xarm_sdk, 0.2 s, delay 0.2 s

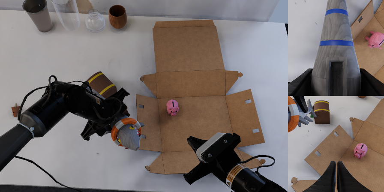R 188 -122 215, 65 54 -53, 65 -76 1, 1. L 253 78 168, 12 -42 -90, 68 -63 38, 54. Camera -3 3 857, 44 1 -90, 5 -100 2
right.set_servo_cartesian([188.4, -122.1, 215.3, 178.9, -57.8, 41.4])
right.set_gripper_position(11)
left.set_servo_cartesian([253.4, 78.0, 168.5, 157.0, 12.1, 42.2])
left.set_gripper_position(459)

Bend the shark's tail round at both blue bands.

right.set_servo_cartesian([194.8, -179.4, 179.9, 181.4, -60.3, 29.4])
right.set_gripper_position(10)
left.set_servo_cartesian([265.7, 62.5, 164.9, 153.9, 6.7, 28.6])
left.set_gripper_position(320)
